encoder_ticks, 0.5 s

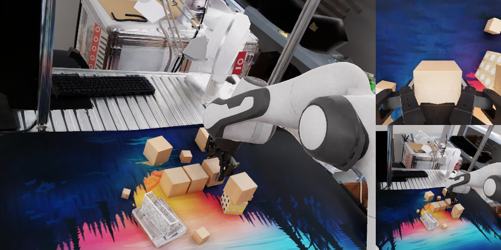R joints -8 43 -5 -97 6 139 23, 659 -148 57, 0 0 -100, -99 -11 0, 57. Camera -23 490 822, 67 -48 -57, -38 -88 29
1955,2535,1990,947,2111,3634,2304,57

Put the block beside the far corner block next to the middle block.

1961,2542,1990,945,2111,3641,2310,17
